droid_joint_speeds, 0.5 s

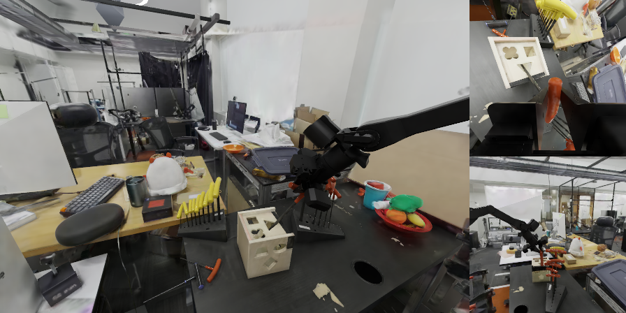R joints 9 128 98 -23 6 -41, 564 72 259, 61 -1 -79, 59 -66 46, 15. Camera 327 526 539, 71 -61 -35, -65 -76 1

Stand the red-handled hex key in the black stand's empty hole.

[-0.04, -0.13, -0.02, -0.10, -0.01, -0.01, 1.00]
